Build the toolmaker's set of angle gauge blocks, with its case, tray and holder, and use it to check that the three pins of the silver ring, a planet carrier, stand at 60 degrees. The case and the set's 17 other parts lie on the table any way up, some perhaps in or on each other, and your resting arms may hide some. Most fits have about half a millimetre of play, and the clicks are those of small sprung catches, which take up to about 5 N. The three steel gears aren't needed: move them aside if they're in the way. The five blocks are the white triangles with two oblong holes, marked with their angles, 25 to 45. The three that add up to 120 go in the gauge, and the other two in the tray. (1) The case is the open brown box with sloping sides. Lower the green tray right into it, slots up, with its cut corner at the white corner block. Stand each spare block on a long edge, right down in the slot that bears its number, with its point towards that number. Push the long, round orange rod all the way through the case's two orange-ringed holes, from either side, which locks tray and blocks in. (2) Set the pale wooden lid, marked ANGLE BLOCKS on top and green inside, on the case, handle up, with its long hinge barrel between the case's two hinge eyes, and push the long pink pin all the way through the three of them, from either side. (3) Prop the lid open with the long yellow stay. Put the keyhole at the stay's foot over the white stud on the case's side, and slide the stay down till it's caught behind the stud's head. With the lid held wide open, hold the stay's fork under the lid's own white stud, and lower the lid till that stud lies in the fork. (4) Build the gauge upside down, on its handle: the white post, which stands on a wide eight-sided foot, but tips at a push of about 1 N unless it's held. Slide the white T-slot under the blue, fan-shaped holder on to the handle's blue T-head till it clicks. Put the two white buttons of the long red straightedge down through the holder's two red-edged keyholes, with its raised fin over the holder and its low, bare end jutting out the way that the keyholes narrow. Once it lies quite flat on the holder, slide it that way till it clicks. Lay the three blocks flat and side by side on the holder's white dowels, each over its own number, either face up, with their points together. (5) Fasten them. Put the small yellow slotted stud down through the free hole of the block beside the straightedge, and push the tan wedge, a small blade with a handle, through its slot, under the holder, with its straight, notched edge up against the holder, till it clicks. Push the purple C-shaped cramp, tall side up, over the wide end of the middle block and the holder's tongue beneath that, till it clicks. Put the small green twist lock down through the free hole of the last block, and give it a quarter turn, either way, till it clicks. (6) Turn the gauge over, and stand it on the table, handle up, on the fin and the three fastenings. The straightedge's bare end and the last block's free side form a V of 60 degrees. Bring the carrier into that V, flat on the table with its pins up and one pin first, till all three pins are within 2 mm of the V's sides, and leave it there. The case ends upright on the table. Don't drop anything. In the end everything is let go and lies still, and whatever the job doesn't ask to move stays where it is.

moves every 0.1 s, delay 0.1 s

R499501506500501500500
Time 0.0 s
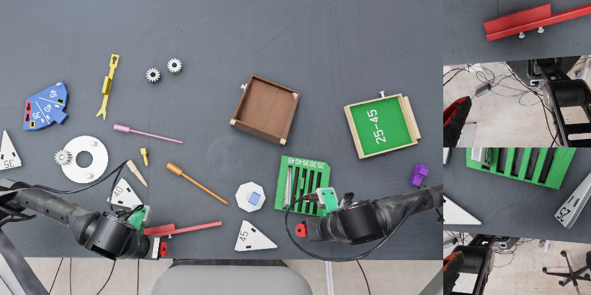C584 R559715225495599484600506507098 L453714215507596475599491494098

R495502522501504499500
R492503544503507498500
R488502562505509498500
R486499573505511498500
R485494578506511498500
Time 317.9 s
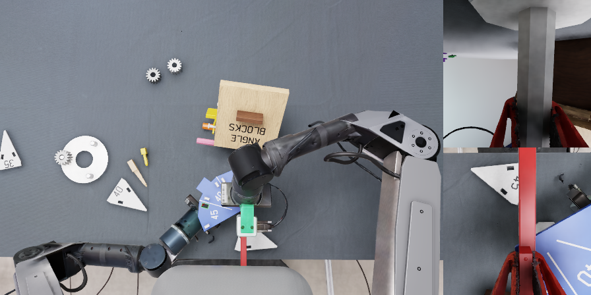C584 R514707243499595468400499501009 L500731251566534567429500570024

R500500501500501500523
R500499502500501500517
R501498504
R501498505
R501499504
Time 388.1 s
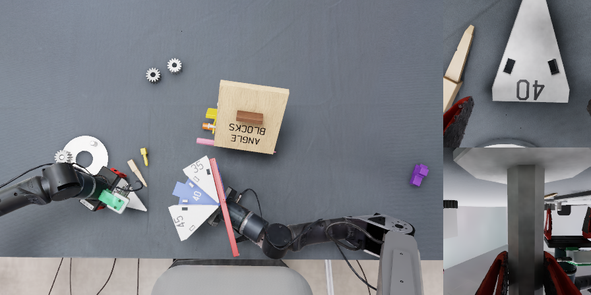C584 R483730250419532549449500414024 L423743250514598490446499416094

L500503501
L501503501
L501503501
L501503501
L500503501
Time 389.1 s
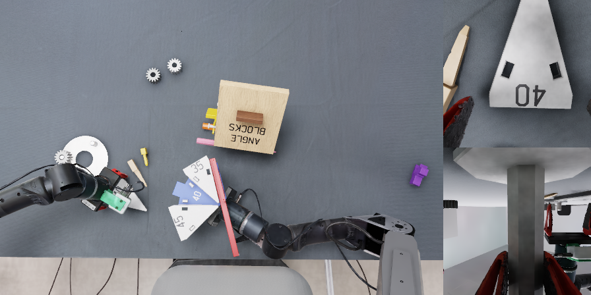C584 R483730250419532549449500414024 L423745250514598490446499416094

L500504501
L500503501
hold
hold
hold
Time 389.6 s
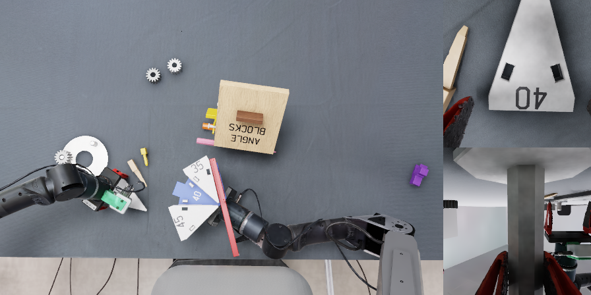C584 R483730250419532549449500414024 L423746250514598490446499416094

hold
L500502501
L500503501
L500504500
L499504499
L500504499
L500504499
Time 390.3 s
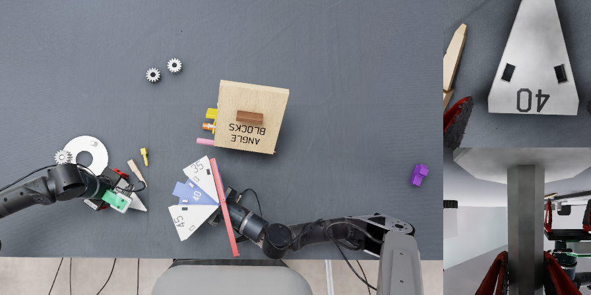C584 R483730250419532549449500414024 L423748250514598490446499416094

L501504500
L501504500
L500503500500501500460
L500501500500501500460
L500500500500500500460
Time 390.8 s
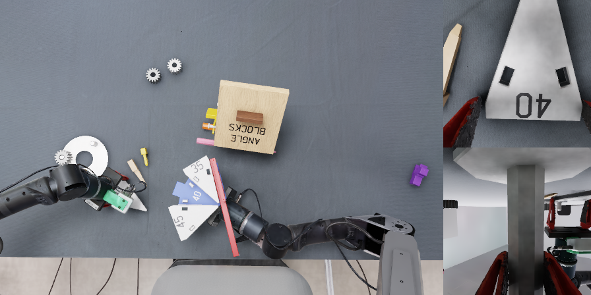C584 R483730250419532549449500414024 L423749250514598490446499416076

L500500500500500500460
L500500500500500500460
L500500500500500500460
L500497500
L500493500
L499488500
L499484499
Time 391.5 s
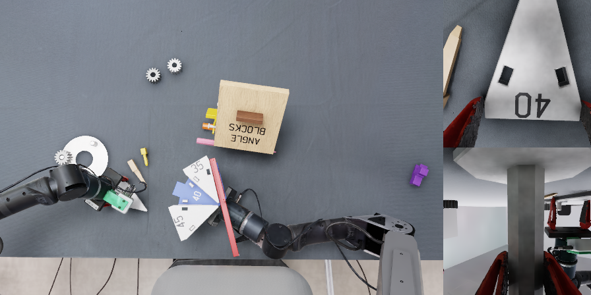C584 R483730250419532549449500414024 L424748250514598490445499416076

L498483500
L497483501
L498483501
L498482501
L498488500
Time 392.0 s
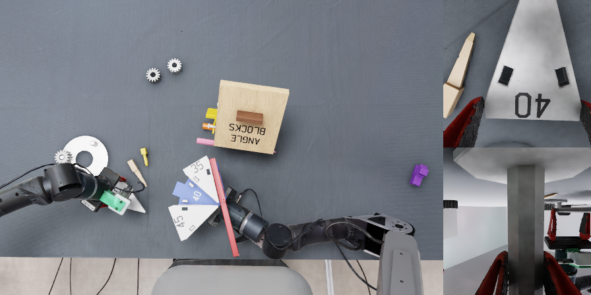C584 R483730250419532549449500414024 L424741250515598490445499417076

L498494501
L498498500
L498498499
L498498499
L499498499
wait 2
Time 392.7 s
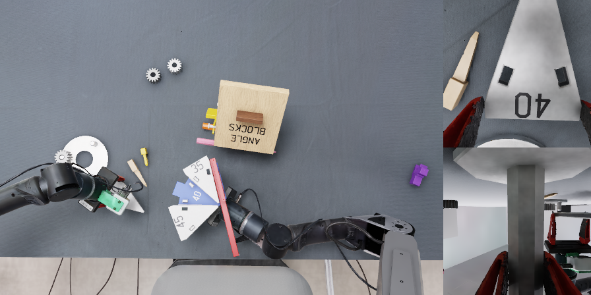C584 R483730250419532549449500414024 L424739250514598490445500416076

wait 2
L504494503500499499490
L514479509501496498490
L527460516501493497490
L537443520502493496490
L541433519503494497490
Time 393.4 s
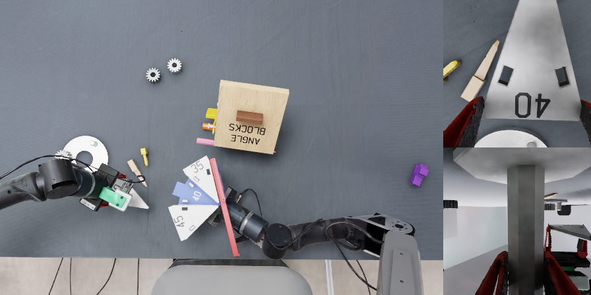C584 R483730250419532549449500414024 L431726253519598490456499410076

L537431513503495499490
L530437507503497501490
L521449503504499502490
L513468502503500501490
L506486502
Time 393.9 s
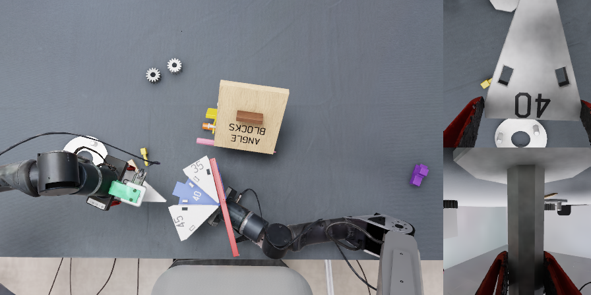C584 R483730250419532549449500414024 L444700255519598494464501407076

L502496502
hold
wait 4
L507501501
L522505502500500502490
L541509501
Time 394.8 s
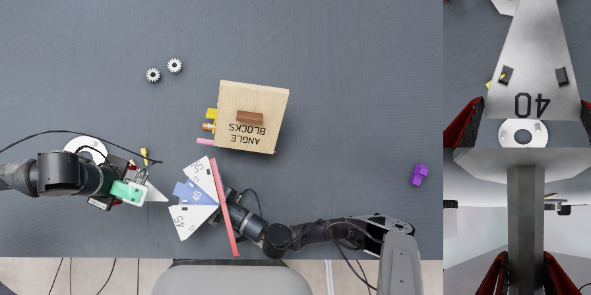C584 R483730250419532549449500414024 L446699255518598494466501406076

L558511498500502502490
L564512492
L559510489499503500490
L541507490
L519504495
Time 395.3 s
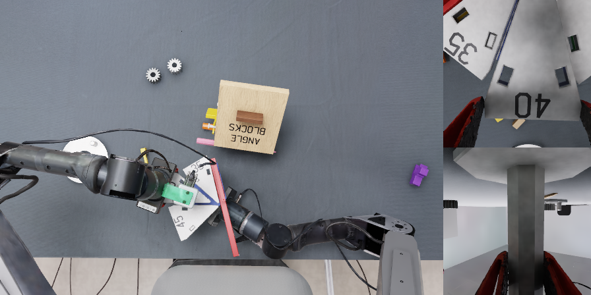C584 R483730250419532549449500414024 L472703252516598494465500406076

L505502499
L500502501
L500501502
L500501502
hold
hold
